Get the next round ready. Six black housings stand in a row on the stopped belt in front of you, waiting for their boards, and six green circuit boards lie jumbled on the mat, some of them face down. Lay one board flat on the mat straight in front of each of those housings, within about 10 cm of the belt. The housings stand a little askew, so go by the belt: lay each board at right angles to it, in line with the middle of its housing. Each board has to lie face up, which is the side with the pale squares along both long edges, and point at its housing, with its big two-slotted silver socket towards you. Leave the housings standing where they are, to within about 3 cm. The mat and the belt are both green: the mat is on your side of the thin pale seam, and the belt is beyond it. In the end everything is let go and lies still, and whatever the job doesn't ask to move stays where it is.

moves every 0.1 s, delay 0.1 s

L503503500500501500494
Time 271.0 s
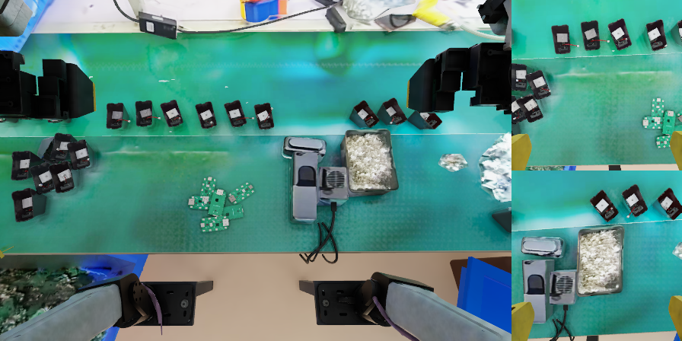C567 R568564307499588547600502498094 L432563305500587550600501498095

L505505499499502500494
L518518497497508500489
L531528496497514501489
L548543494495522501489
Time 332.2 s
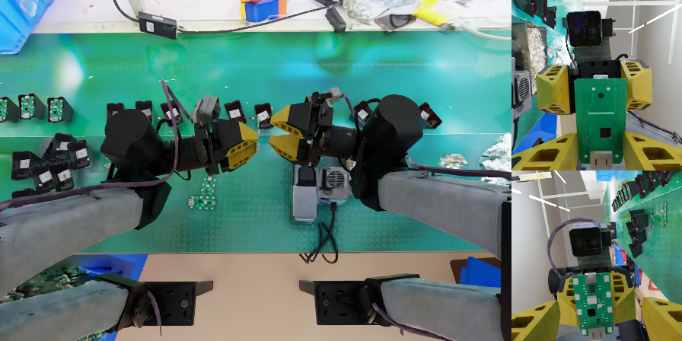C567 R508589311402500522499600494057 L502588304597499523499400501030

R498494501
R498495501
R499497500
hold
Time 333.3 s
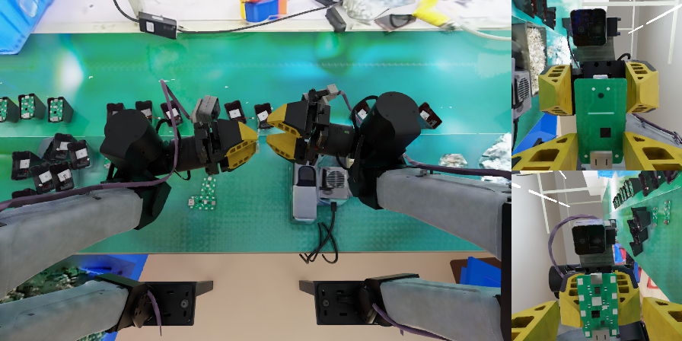C567 R505587310402499518499600497057 L502588304597499523499400501030

R487498505503503500500
R489499507502504500494
R490500507501504500494
R495501508501504501489
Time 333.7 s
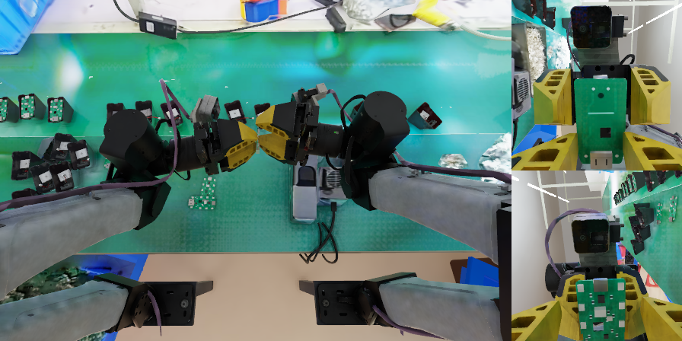C567 R501586309401499517499600499054 L502588304597499523499400501030

R498502508501504500489
R500502508500504500489
R500500506500503500489
R500500505500503500489
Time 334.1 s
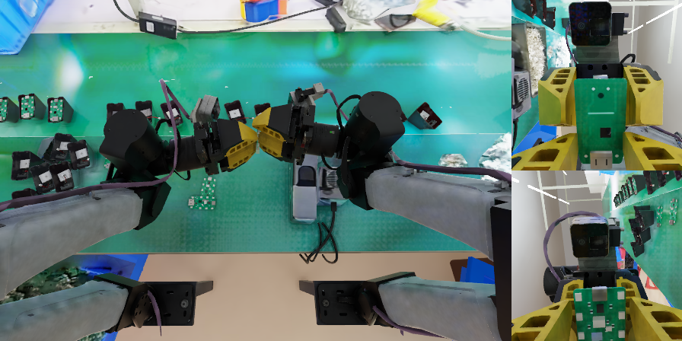C567 R500587310402499518499600499038 L502588304597499523499400501030

R500500505500502500489
R500500505500502500493
R500500505501502500494
R500500505500502500494 L501500500500500500528
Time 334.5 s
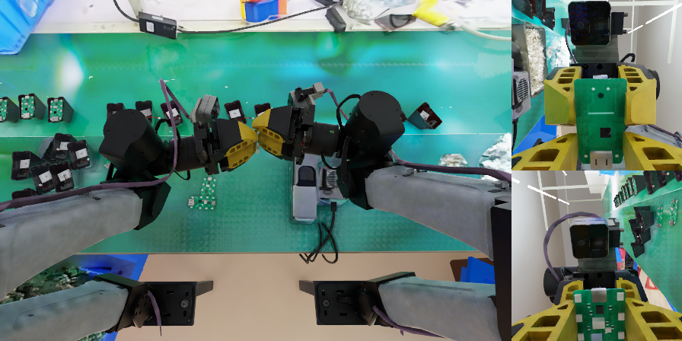C567 R500587310402499518499600499030 L502587304597499524499400500030

R500501505500502500494 L501500500500500500528
R500501504500502500505 L500500500500500500517
R500502504
R500502504
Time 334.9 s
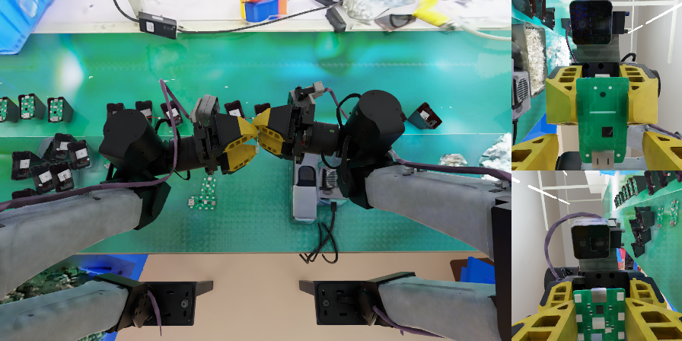C567 R500586310402499518499600499030 L502587304597499524499400500057

R500502504
R500502504
R500502504
R500501504
R500501503
hold
R504499502501503501500 L497500500500498500500
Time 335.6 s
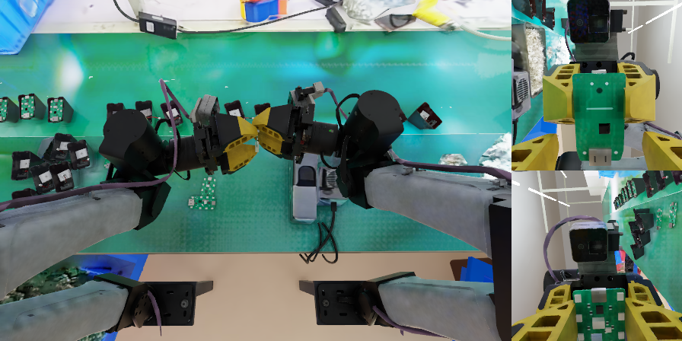C567 R500587311402499520499600499030 L502587304597499524499400500057

R507499502501505501500 L493500501500496500500
R516500503500511500500 L484499502500490500500
R524502503499516500500 L477499504500485500500
R522506516496520496500 L472503514501480503500
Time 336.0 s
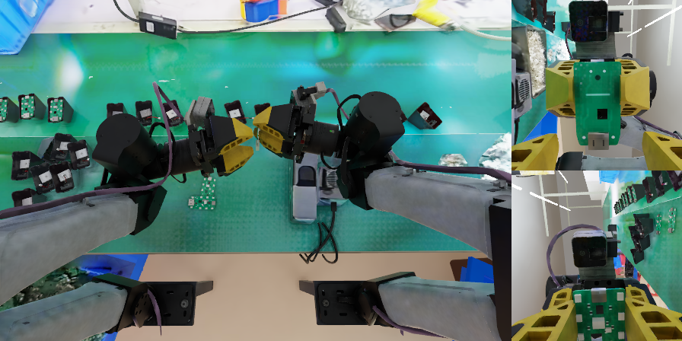C567 R502587312404499526499600499030 L498587303596498530498400498057

R514510530494521493500 L471508525501477507500
R497527549489521483500 L462520545503472518500
R485540563484522474500 L453530560505468527500
R478559559481519461500 L436538565506468542500
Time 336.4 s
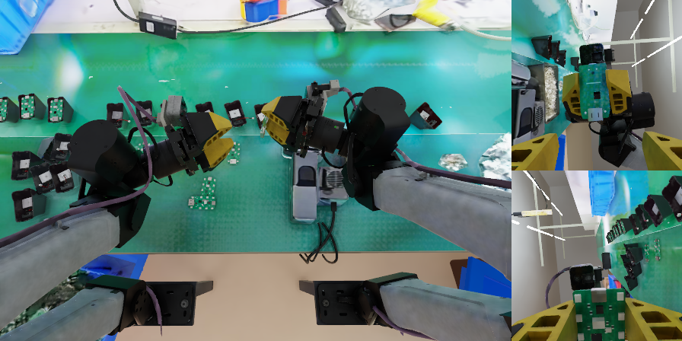C567 R503588322410508542506600495030 L489588310587503549506400495057

R481578549477517450500 L423544562504469553500
R493588523476511439500 L412554539497476563500
R504590503477505431500 L407562517488482568500
R520580478478495424500 L406562486478494570500
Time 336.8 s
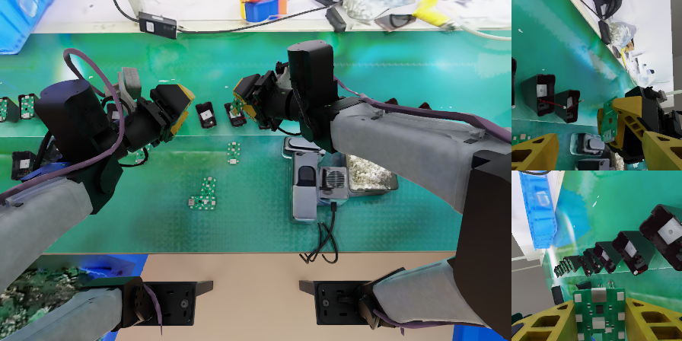C567 R489605340433556548552582477030 L461595330551536578558419499057

R532567462479487419500 L406558464469503571500
R545547453480480421500 L416546441463513564500
R553531449481476424500 L426537425457521557500
R556525458483479438500 L448527426459522543500
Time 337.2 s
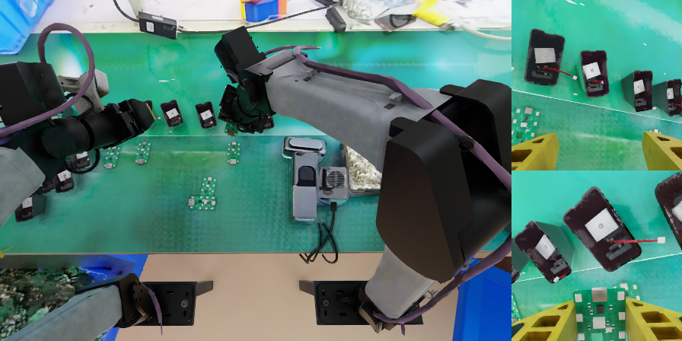C567 R489618333480593531595526484030 L433605322514575565595471513057

R554523469485484451500 L465519434463521531500
R547527483489491467500 L483514452473517518500
R537528495492495479500 L491510468481511510500
R528528503495498488500 L496506481488507505500
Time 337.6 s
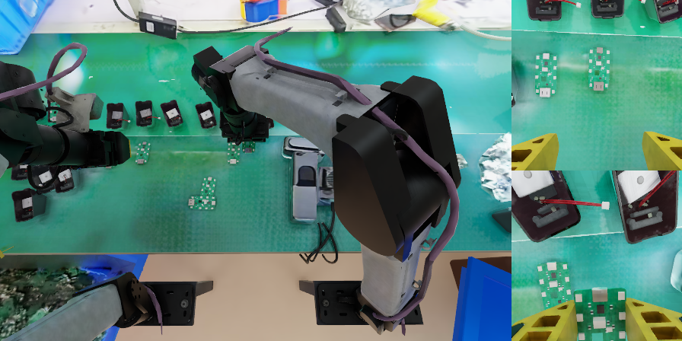C567 R497625328510597521599490498030 L425609308502591542600497503057

R524530507496500492500 L498503489492504503500
R520529507497501494500 L498501493494503501500
R517528504497501494500 L498501495495502501500
R514521500497501495500 L499500496495501500500
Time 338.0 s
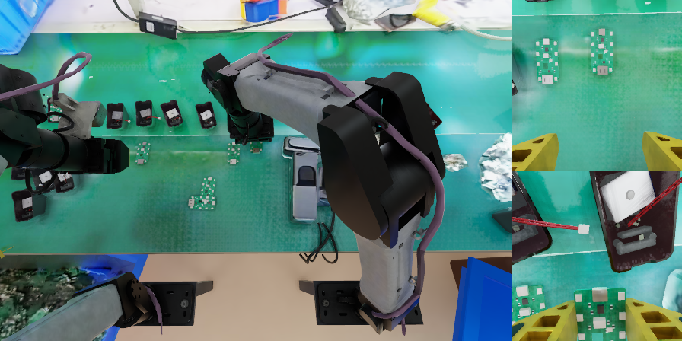C567 R500631331513597521599487499030 L424610306501592539600499500057

R513515497497501496500 L499500497496501500500
R513511495497502496500 L499500497496501500500
R514510494497502495500 L499500497496501500500
R514510493496502495500 L499500497496501500500
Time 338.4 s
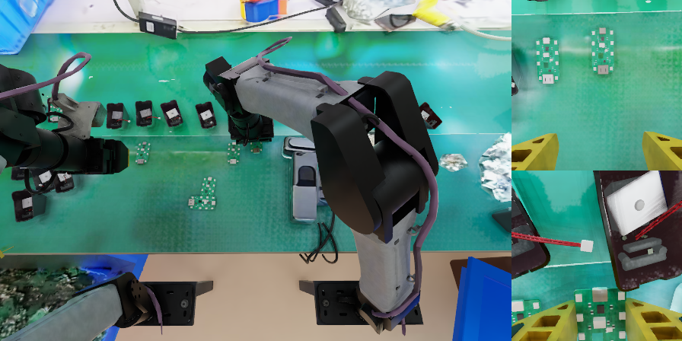C567 R500633332513597522599487500030 L424610306501592539600499500057

R514510492496502495500 L500500497496501500500
R514510492496502495500 L500500497496501500500
R514510492496503495500 L500500497496501500500
R514510492496503495500 L500500497496501500500
R514510492496503495500 L500500497496501500500
R514510492496503495500 L499500497497501500500
R514510492496503495500 L500501497
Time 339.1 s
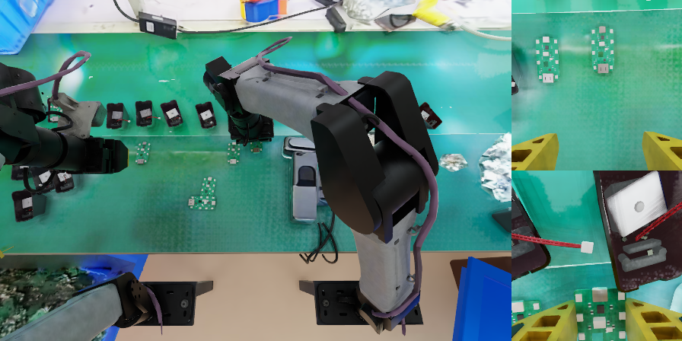C567 R501633332513597522599487500030 L424610306502593537600499499057

R513509493496502496500 L500501498
R510507495497502497500
R506503496
R503501497
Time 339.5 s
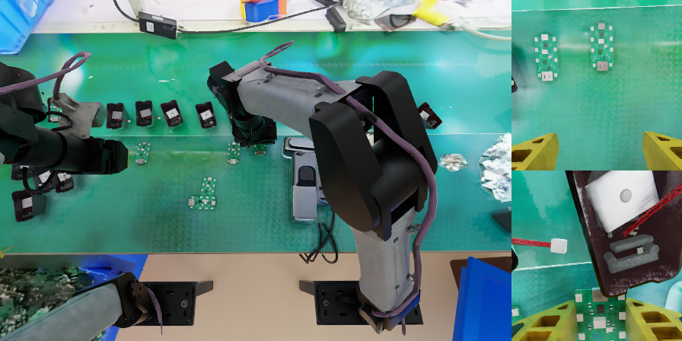C567 R503635331516597520599484500030 L424610305502593536600499499057

R502501497
R501500497
R501500498
R501500498
R501500498
R501500498
R501500498
R501500498
hold
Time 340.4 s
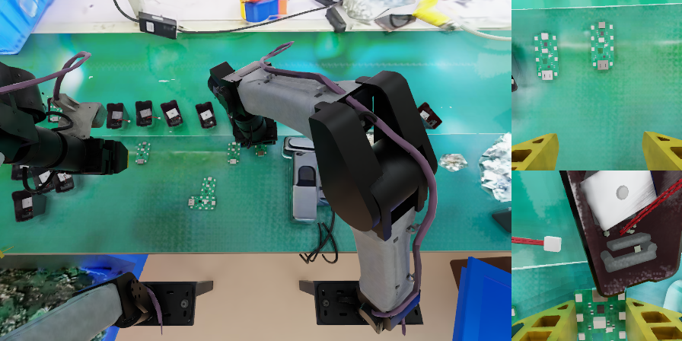C567 R504635331516597519599483500030 L424610305502593536600499499057

hold
hold
R500501499 L503501498499500500529
R500502499 L507501497498500499529
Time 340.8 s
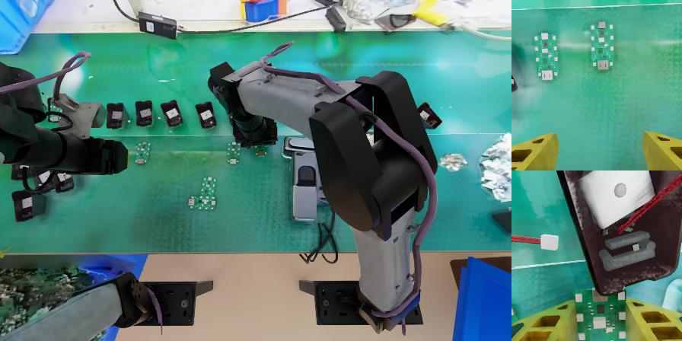C567 R504635331517597519599483499030 L424610305502593536600499499064

R501505500500502500500 L525506491494501497516
R502508500 L541511486490501495500
R501508500500503500514 L563517477485502495500
R501507501500502500511 L575523468480500496500
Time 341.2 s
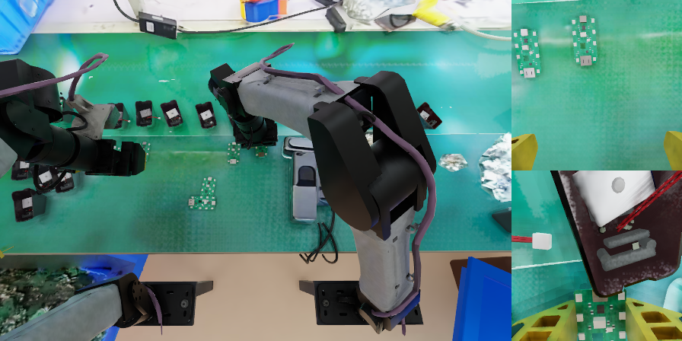C567 R504636330517597518598483498032 L432611304505595531600497495086

R500503502501502501507 L579528461478498499500
R498503501 L575530458477495503500
R498493501 L558530463480492506500
R498483501 L543529470485490508500
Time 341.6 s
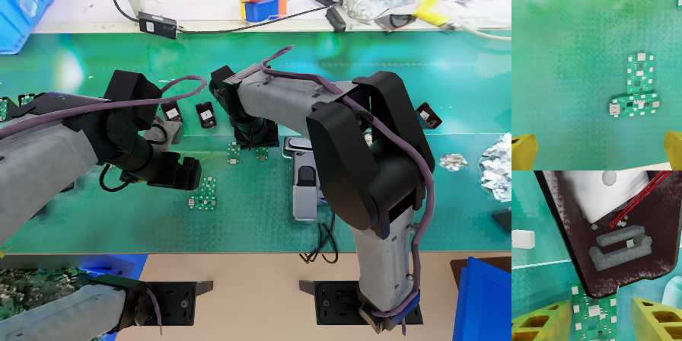C567 R505637330519597518598481497041 L460617296508599512599493485086

R501470500 L521526480491490507500
R502458500501500503500 L507523488495491505500
R516449492502500506500 L499523493498492503500
R530442484503500509500 L497525494499495502500
